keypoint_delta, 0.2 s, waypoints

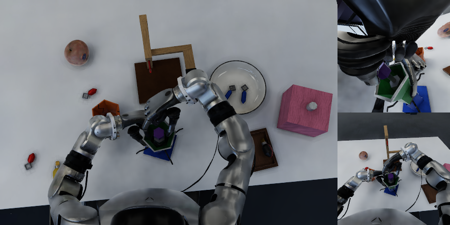R -25 781 153, 1 70 -71, 100 1 2, 41, tips -14 -71 138, -14 -125 135, 0 -77 86, 15 -79 83, 27 -83 74. L -35 865 156, 60 50 -62, 72 -1 69, 53, tips -4 65 135, -6 132 132, 6 81 79, 21 84 75, 35 84 71. Camera 956, 0 97 26, 100 0 0

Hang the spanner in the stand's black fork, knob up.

R502500501521501501471500498t502495499i502509499 L500500500493500494507500507t500500500i500500500m500500500r500500500
